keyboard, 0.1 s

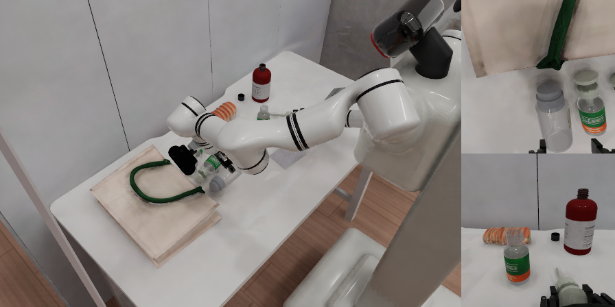R 229 933 1060, -77 38 51, 55 -1 83, 37. L -19 878 789, 23 90 37, -62 -15 77, 62. Camera 974, 0 73 68, 100 0 0

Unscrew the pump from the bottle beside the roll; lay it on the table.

R> d1 f3 x4 L> a1 f1 s4 k1 q2 l1
